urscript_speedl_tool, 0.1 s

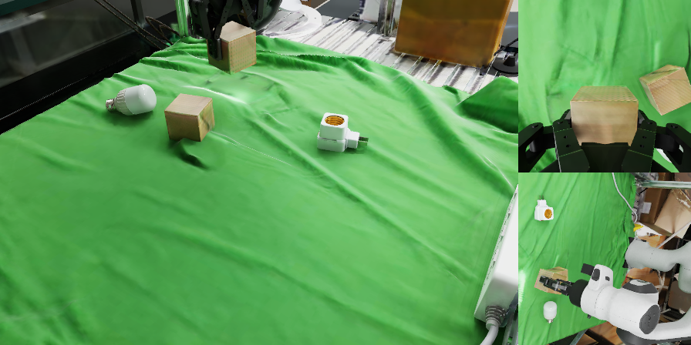R -55 291 710, -1 100 3, -73 1 -68, 56. Camera 418, -2 62 78, 100 3 0

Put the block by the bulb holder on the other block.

speedl(in_tool([0.004, 0.143, -0.018, -0.04, -0.02, 0.00]), a=5)
rq_move(205)
